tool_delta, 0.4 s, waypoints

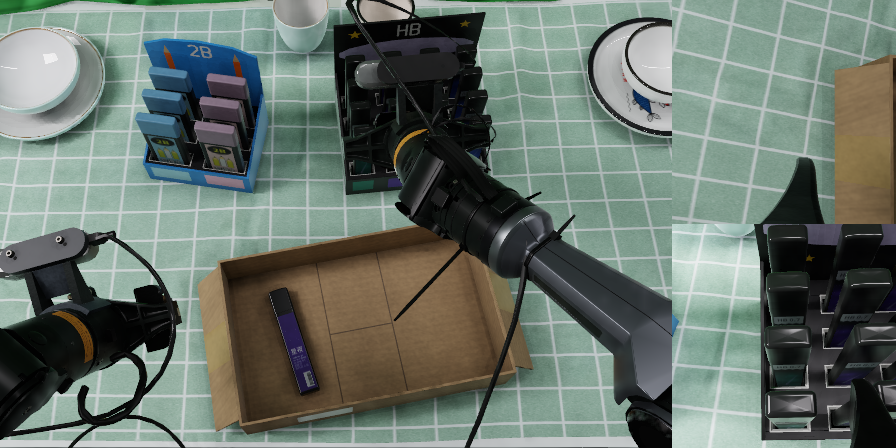R 68 705 419, -6 74 67, 100 -1 10, 22. L -199 677 196, 14 89 42, 96 -23 17, 64. Camera 851, -1 92 39, 100 1 0

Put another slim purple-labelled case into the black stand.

R493500508500499501478 L499499500500500500501
